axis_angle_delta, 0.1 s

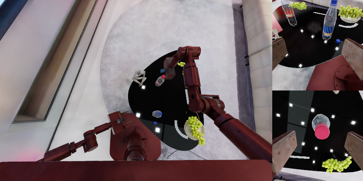R 589 -247 281, -1 -1 -100, 100 5 -1, 65. L 245 56 242, 33 -82 -47, -93 -37 0, 74. Base. Head 0 76. Camera 271 -1 995, 24 -1 -97, 0 -100 1

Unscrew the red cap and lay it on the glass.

right position: 0.1 -0.2 -1.2; gripper: 6.3
left rotation: 0.57 0.72 0.40 0.1
base: 0.0 0.0 0.0
